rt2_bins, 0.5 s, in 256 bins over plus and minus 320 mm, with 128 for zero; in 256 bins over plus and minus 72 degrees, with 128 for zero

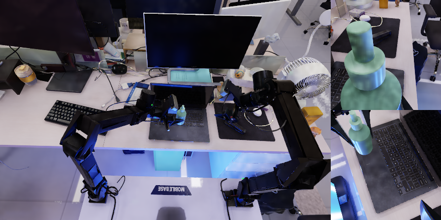R 294 -189 270, 26 67 -69, 93 -38 -1, 86. L 309 -32 173, 12 -93 -35, -99 -13 2, 43. Camera -167 40 850, 60 0 -80, 2 -100 2

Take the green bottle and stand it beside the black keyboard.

0 128 128 128 128 128 128 0 129 159 127 128 128 153 255
